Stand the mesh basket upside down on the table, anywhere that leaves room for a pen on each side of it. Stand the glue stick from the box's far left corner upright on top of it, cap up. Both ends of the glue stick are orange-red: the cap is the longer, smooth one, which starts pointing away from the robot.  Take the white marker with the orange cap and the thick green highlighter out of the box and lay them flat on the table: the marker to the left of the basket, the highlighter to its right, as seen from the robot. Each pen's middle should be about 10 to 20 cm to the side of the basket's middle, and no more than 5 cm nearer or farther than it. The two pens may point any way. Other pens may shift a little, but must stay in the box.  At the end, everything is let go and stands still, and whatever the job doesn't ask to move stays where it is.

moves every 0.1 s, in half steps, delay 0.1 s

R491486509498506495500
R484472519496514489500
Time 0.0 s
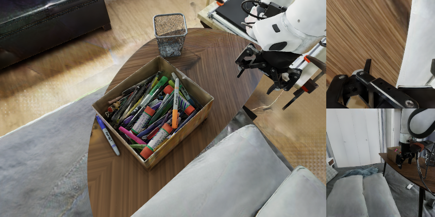C564 R560634338488599498584509446087e612522442

R465434543492532474500
R447396566490546460500
R431372582485556451500
R424364592483560446500
R426386593480562444500
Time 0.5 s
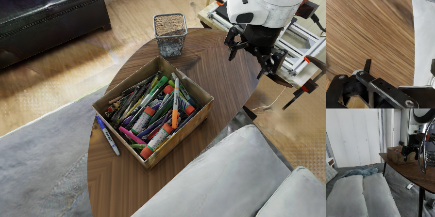C564 R551624347506600494567492426087e612522446

R429408591480562442500
R431436587480564442500
R430452584481564441500
R426466583481566441500
R422476578482566439500
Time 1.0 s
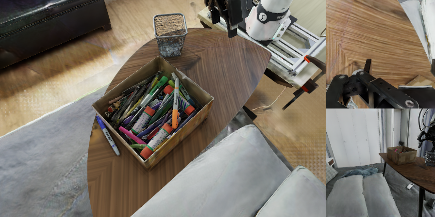C564 R535610369535589471519463409087e610522451

R418484577485568438500
R414488577485568438500
R409488577486568436500
R408486579485568438500
R407490576485568438500
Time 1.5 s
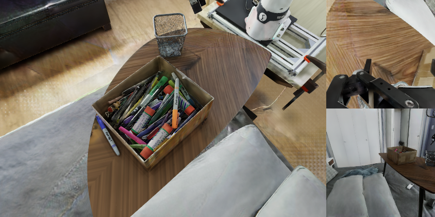C564 R522609384545571446470455416087e602523450

R407494576485568438500
R414508570483566437500
R418520568483566437500
R427546557483564437500
R435566549483564437500
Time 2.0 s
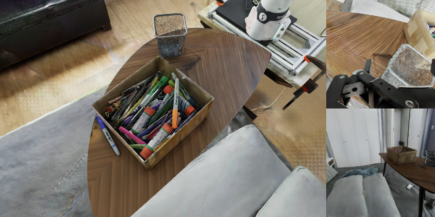C564 R508612399537548421423467444087e589525448

R448588535484562440500
R461604528482560443500
R471588520486548454500
R477570516488538464500
R482536509493524477500
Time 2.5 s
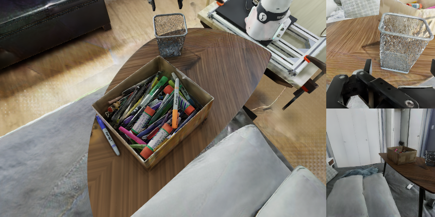C564 R501629406519531407403493478087e575529445

R485508504495514487500
R487490500497508492500
R488484501498506495500
R488484501498506495500
R489484499497506496500
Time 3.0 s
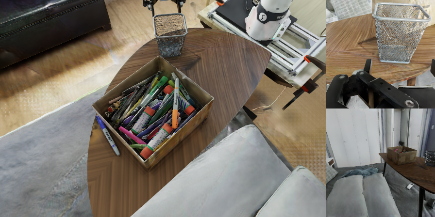C564 R500634406515529405401499484087e571531445

R491484500
R495486502
R499488502
R499492502
R502494501
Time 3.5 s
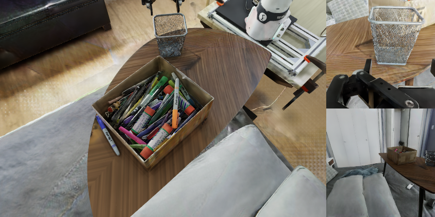C564 R498632407513528405401500487087e572531445

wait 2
R504502497
R504502497
R503502499
R503502499
R503504499
R503504499
R503504499
R503512493
R505520485
R507538470500502500500
R507554457
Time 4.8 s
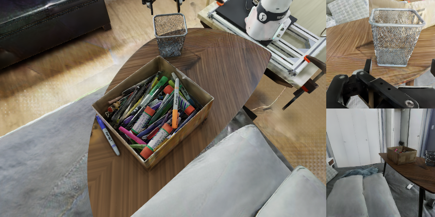C564 R499632406513527405401500486087e572531445

R505570447502506501500
R505578443503506504500
R503570442505504504500
R501558445504504506500
R499540446504502506500
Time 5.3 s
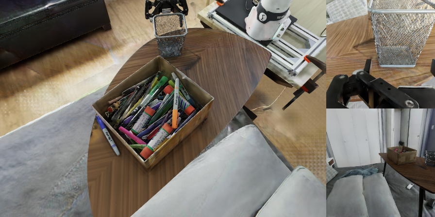C564 R501640397512526404401503489087e569532442

R498526448504502506500
R498518448504502506500
R499516449504502506500
R501514456504502506500
R500512462504502506500
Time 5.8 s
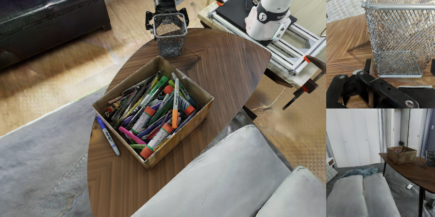C564 R502643387512526404401502489087e569533439

R499510478504502506500
R497508488504504506500
R498506495504504506500
R497506496502504505500
R497506496502504505500
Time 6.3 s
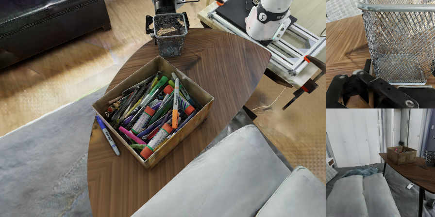C564 R502644384512526404401502489087e569533438

R497504496502502505500
R499504497502502505500
R502502496
hold
hold
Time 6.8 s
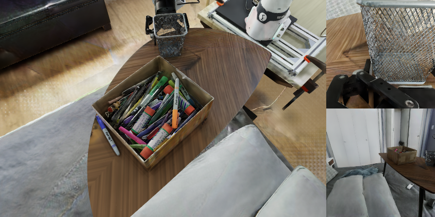C564 R502645383510527404401500490087e569533438

hold
hold
hold
hold
hold
R499500502500500500460
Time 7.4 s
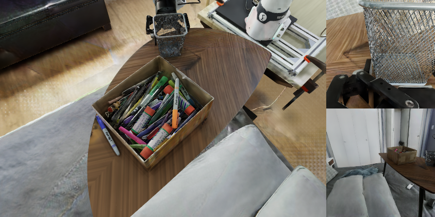C564 R502644383510527404401500490087e570532438

R499500502500500500460
R499500502500500500460
R499500502500500500460
R499500502500500500460
R499500502500500500460
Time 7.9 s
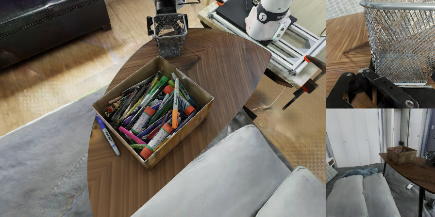C564 R502644383510527404401500490076e570532438

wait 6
R499492502
R499482502
R504462497499494513490
R510444493494490526490
R523432489489480552490
R538428485486472573490
R551430480484466587490
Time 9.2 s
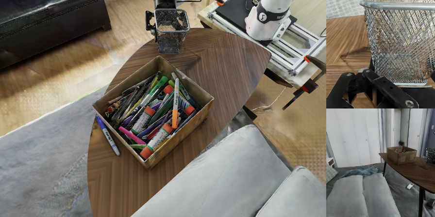C564 R501637382509525404404478485076e574530440

R560432475481462593490
R564434472478462595490
R564436472477460597490
R563440474476462599490
R563444474474462598490
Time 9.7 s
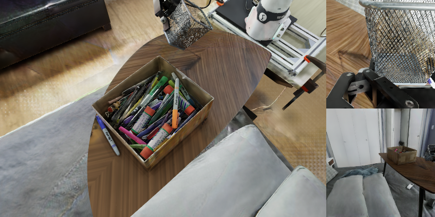C564 R508626378514521403439425475076e582526443

R563446474474464598490
R562450476472464597490
R560452475471466599490
R560456475470466598490
R560460475467468599490
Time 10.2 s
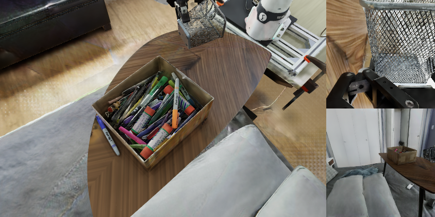C564 R515619374520516403494402482076e587525445

R562462476467468599490
R559468477465470599490
R559472477463472598490
R559478477461474599490
R557484476461474599490
